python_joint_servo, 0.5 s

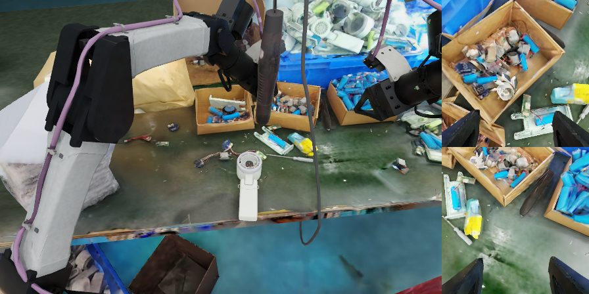R joints 1 96 69 -32 -20 -28, 413 -246 164, 49 36 -79, 58 -82 -1, 52. L joints -29 137 121 -37 22 16, 501 -32 139, 32 -59 -74, -81 -58 11, 57. Camera -81 4 569, 66 10 -75, 9 -99 -4
right.servo_j([0.009, 1.671, 1.213, -0.557, -0.356, -0.497])
right.gripper.move(0.052)
left.servo_j([-0.499, 2.384, 2.107, -0.645, 0.379, 0.283])
left.gripper.move(0.057)

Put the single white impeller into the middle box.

left.servo_j([-0.486, 2.342, 2.110, -0.655, 0.374, 0.288])
